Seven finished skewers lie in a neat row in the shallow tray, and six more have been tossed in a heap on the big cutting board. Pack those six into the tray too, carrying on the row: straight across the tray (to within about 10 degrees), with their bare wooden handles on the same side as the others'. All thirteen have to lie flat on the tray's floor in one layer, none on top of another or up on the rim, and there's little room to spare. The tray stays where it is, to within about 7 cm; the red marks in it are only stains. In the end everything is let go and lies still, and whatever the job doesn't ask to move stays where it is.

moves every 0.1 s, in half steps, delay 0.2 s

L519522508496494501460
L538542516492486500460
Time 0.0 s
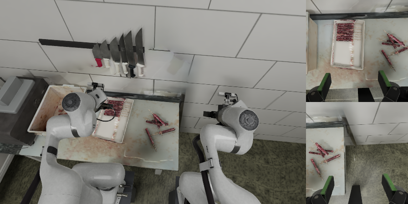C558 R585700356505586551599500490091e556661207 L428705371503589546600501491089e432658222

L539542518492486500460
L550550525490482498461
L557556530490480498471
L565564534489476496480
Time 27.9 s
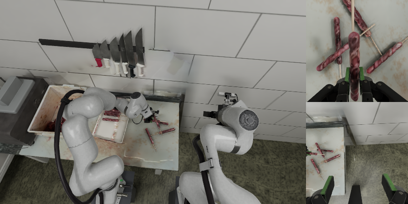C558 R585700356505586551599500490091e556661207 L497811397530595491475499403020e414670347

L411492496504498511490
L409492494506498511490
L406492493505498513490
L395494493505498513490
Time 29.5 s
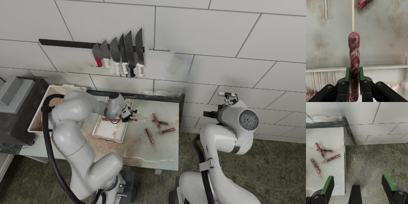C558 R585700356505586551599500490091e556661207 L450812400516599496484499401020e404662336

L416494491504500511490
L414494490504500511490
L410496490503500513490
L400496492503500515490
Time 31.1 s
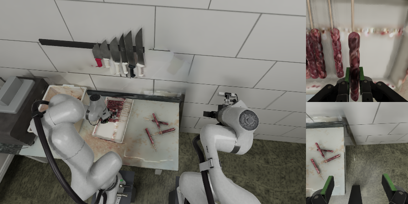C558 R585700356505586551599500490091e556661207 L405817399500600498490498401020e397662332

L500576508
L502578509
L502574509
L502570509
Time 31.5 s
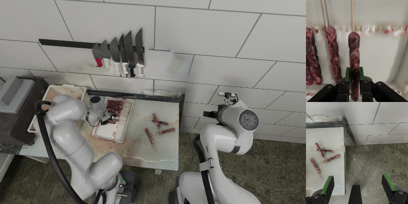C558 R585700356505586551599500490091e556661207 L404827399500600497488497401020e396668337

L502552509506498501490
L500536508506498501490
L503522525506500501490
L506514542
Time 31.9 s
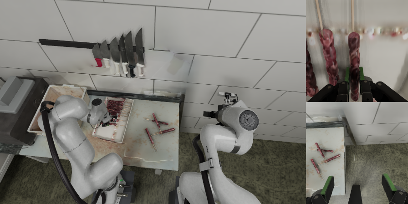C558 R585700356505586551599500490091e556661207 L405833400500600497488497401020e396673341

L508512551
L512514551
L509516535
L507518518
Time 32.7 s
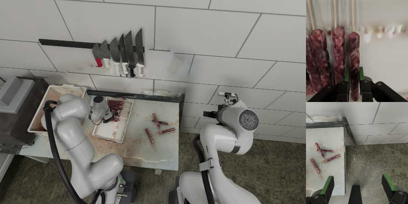C558 R585700356505586551599500490091e556661207 L405833408499600500487500401019e396676343

L504518499498496498508
L504514499
L502486498
L500456500
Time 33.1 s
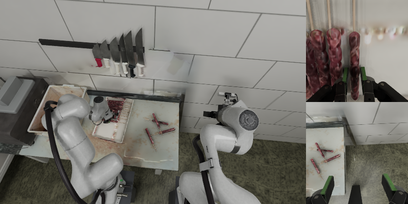C558 R585700356505586551599500490091e556661207 L406835408500600500488500401027e396677343

L496418499
L493388496
L490374490
L490374480499506504500
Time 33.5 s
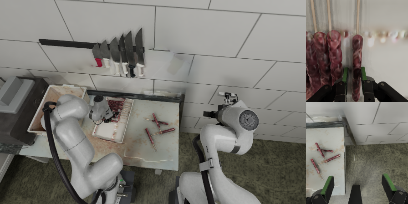C558 R585700356505586551599500490091e556661207 L407829411502600500491500400027e395674341

L490406467499506506500
L494438462497506505500
L496466462497506504500
L497478465498506502500
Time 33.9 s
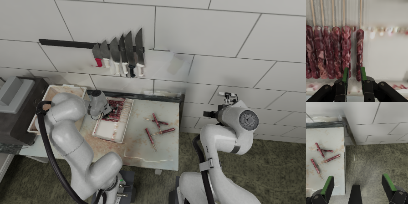C558 R585700356505586551599500490091e556661207 L406817412501600501491501400027e396667336

L496482471498506502500
L493482474498506502500
L494480478
L495482485
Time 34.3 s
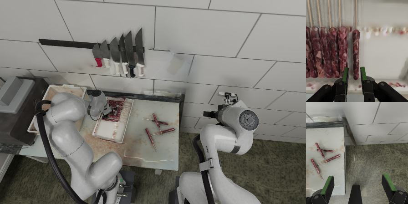C558 R585700356505586551599500490091e556661207 L406817409501600500489500401027e397665335

L498488491
L500494498
hold
L502504502
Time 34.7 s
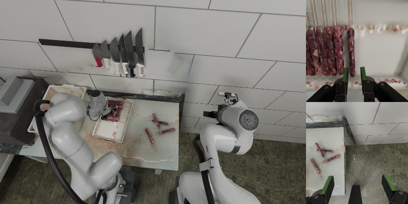C558 R585700356505586551599500490091e556661207 L406814408500600499488499401027e397663333

L501506504
L501506504
L501506504
L501506504
L501506504
L501506504
L501506504
L530506504500508500519
L559506502502516500519
L586506501502524502516
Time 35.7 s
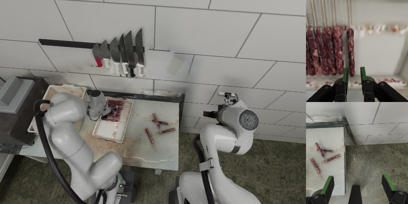C558 R585700356505586551599500490091e556661207 L406814407500600499488499401030e398663334

L598504500501530504507
L598504498503532505500
L595502497505532505500
L591502496505532505500
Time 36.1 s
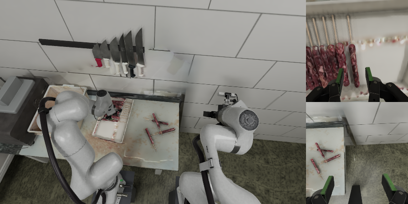C558 R585700356505586551599500490091e556661207 L422816408500600498473498404046e403663337

L589502496505530505500
L591502496505530503500
L593502497505528503500
L593502497505528503500
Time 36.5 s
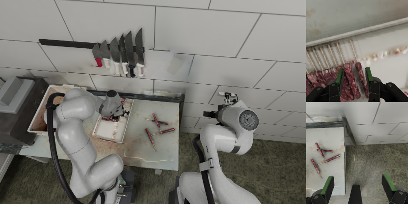C558 R585700356505586551599500490091e556661207 L436816407498600499458498409046e410663340

L595504497505528503500
L595504497507530504500
L592504499507528504500
L594504501507528504500
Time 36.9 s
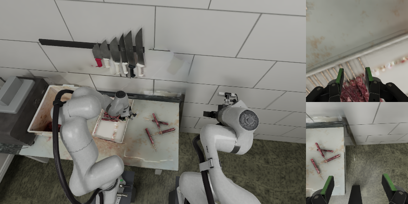C558 R585700356505586551599500490091e556661207 L451816406497600500444499417046e416663342

L595506503505528503500
L594506507505528503500
L594508509505528503500
L592508509507530506500
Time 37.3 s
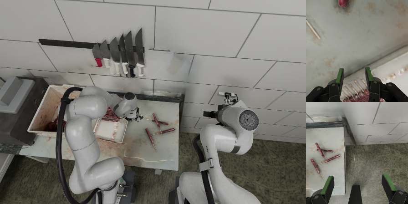C558 R585700356505586551599500490091e556661207 L464816404497600501434499425046e422664344

L590508510507530506500
L592508509507530506500
L594508511505530503500
L594510511505532503500
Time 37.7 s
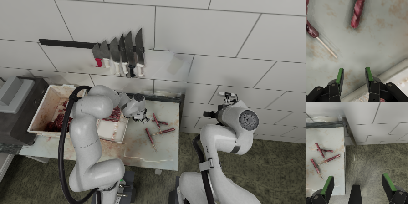C558 R585700356505586551599500490091e556661207 L479817404497600503424499435046e428666347

L594510511505532503500
L589512512505532503500
L581512513505530503500
L565510513505524503500
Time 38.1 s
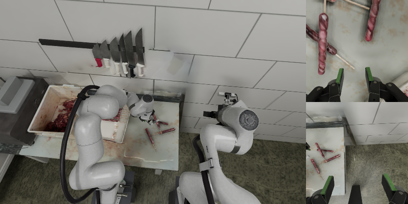C558 R585700356505586551599500490091e556661207 L493817403497600505415500447046e435668349

L552512515505520503500
L542512515505518503500
L536512516506516501500
L532510515506512501500
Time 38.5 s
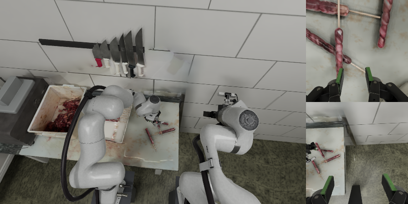C558 R585700356505586551599500490091e556661207 L503818403497600505410499456046e439671350

L528510514506510501500
L524508513505510503500
L524508513505510503500
L522508513505510503500
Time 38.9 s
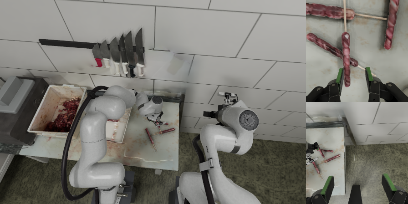C558 R585700356505586551599500490091e556661207 L507819403497600506409500459046e441673351

L522508513506510501500
L516506513506508501500
L509506514504506501500
L505504513504504501500
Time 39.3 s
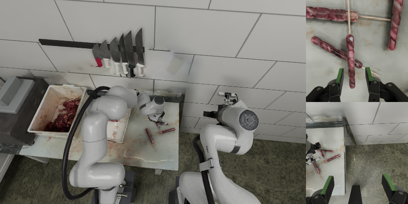C558 R585700356505586551599500490091e556661207 L510819403497600507408500462046e443674351

L503504513504504501500
L504504511504504501500
L502504511504504501500
L502504509
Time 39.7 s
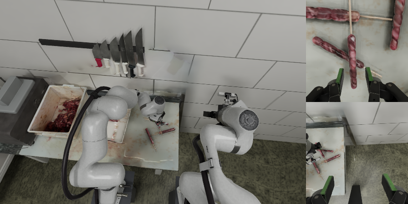C558 R585700356505586551599500490091e556661207 L510819404497600507407500463046e443674352

L503502507
hold
hold
hold
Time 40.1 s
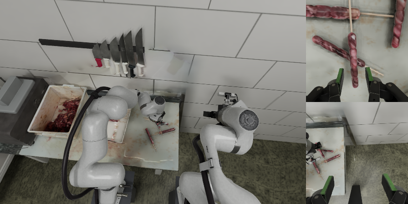C558 R585700356505586551599500490091e556661207 L510820405497600508407500464046e443675352

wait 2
L499526504
L498550510502496502500
L498564510
L498570510
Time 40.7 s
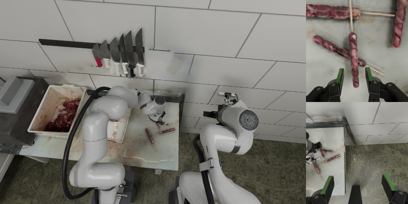C558 R585700356505586551599500490091e556661207 L510822405496600508407499464046e444677353

L502550509
L506530509
L506512511
L504502511
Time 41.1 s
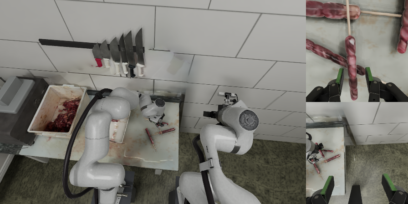C558 R585700356505586551599500490091e556661207 L509830405495600507407498463046e445682355

L502502509503500496460
L503504507503500496460
L504504503503500496460
L504502501503500496466
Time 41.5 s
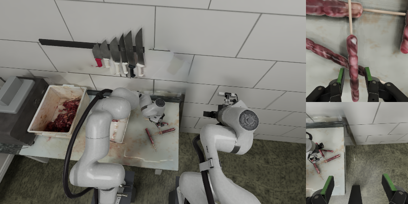C558 R585700356505586551599500490091e556661207 L509830406495600508407498463029e446683356

L504484501503500496476
L504468501500500498482
L502444500500500498483
L502424498500500498484
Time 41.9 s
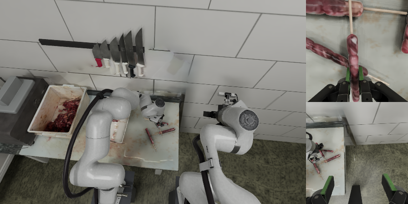C558 R585700356505586551599500490091e556661207 L510830406495600509407499463017e446682355

L497414495
L489416485
L482436478
L479456475493502503490
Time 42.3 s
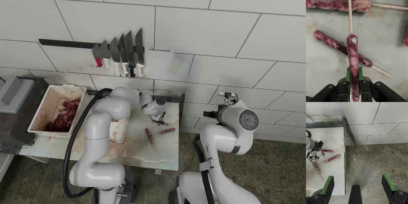C558 R585700356505586551599500490091e556661207 L513821410497599512407502462016e445678354

L479472473493502503490
L481482474493502503490
L482484476493502503490
L484482478493502503490
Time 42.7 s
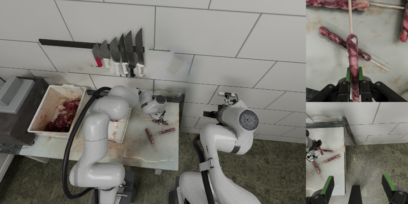C558 R585700356505586551599500490091e556661207 L512819409497599512407502462016e444675352

L485482483
L488484489
L493490494
L496496497
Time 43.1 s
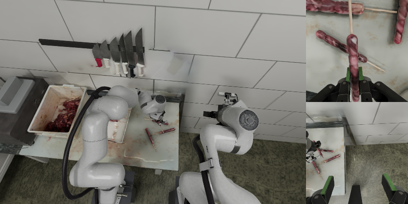C558 R585700356505586551599500490091e556661207 L510817407496600509407500463016e444674351

hold
L504504501
L504504503
L504504503
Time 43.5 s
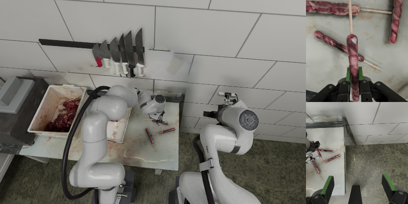C558 R585700356505586551599500490091e556661207 L509816406496600509407499463016e442672351

L504504503
L504504503
L504504503
L504504503
L504504503
L473502501500490498490
L445500499498482498490
L439498498498480498490
L420494494498476498490
L412488490500472498490
L404484488503468496490
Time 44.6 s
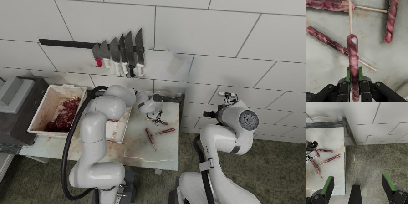C558 R585700356505586551599500490091e556661207 L501817406495600506410498456016e439671350

L423482488503474496490
L421482486503474496490
L419482485503472495490
L411484484503468495490
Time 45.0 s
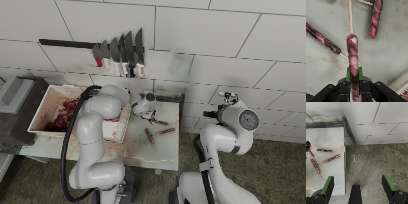C558 R585700356505586551599500490091e556661207 L488817406494600504417497445016e434668349

L425484487503472495490
L421484486503472496490
L419486485505472497490
L413486486505468497490
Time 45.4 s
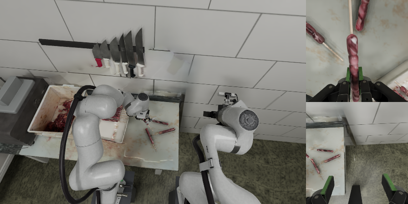C558 R585700356505586551599500490091e556661207 L476817405494600502424497435016e429665346

L429486485505474495490
L427486487503472495490
L423486486503472495490
L413486486503468495490
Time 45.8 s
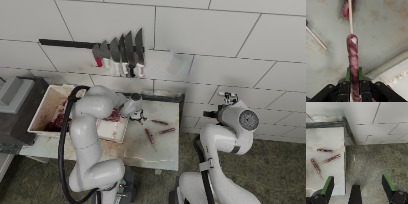C558 R585700356505586551599500490091e556661207 L465817404494600501432497427016e425663344

L429486487505474495490
L427486487505472495490
L425486487505472495490
L417486487505468497490
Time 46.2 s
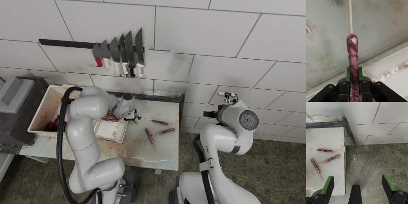C558 R585700356505586551599500490091e556661207 L453817403495600500442497419016e420662342

L431486490505474497490
L429486489505472497490
L425486489505472495490
L417486489505470495490
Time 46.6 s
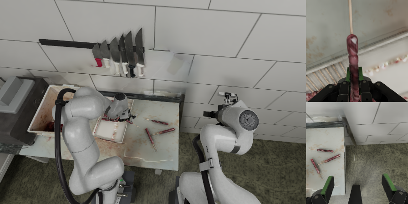C558 R585700356505586551599500490091e556661207 L439817402496600499454497411016e415660340

L431488490505474495490
L427488489505474495490
L425490489505474497490
L417490489505474497490
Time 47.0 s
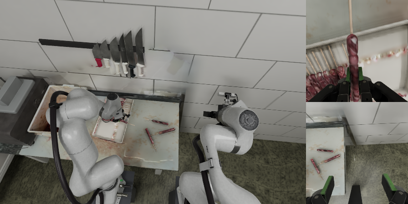C558 R585700356505586551599500490091e556661207 L429817401497600498466497406016e411660338

L432490492505478497490
L428496491505480497490
L426504493505482497490
L432506494507484497490
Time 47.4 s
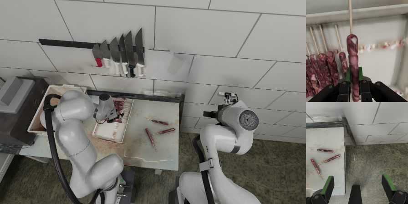C558 R585700356505586551599500490091e556661207 L415817400499600497479497402016e406660335

L443520498507490497490
L459534502507494497490
L481548504505498497490
L494560509505500497490
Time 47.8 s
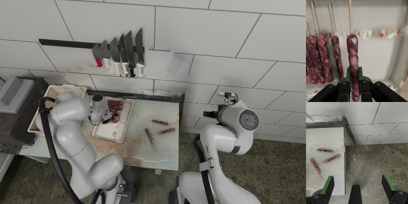C558 R585700356505586551599500490091e556661207 L407818398498600497485497401016e403661335

L501568515507502497490
L503572517506504499490
L503572517506504499490
L501568516506502499490
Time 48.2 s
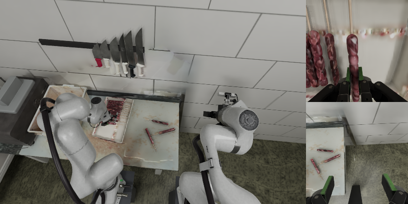C558 R585700356505586551599500490091e556661207 L406826397500600497485497401016e401666338

L498550518506500501490
L497534516506500501490
L499520526506500501490
L501510535508500502490
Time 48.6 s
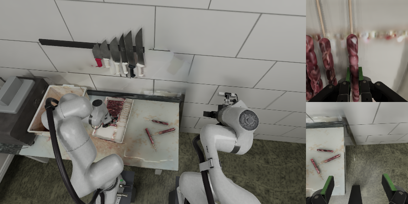C558 R585700356505586551599500490091e556661207 L406832397501600497484497401016e401670342

L502508539506500501490
L506508540
L508510530
L506512520
